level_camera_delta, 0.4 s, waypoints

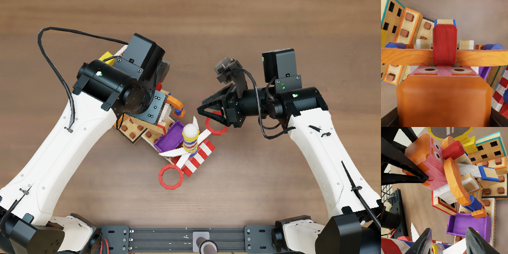R 40 678 257, -88 46 9, 38 58 72, 32. L -93 685 262, 10 96 24, 93 0 -37, 54. Camera 896, 1 96 29, 100 -1 0

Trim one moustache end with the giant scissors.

R501501500499501500501 L500501500498514498484
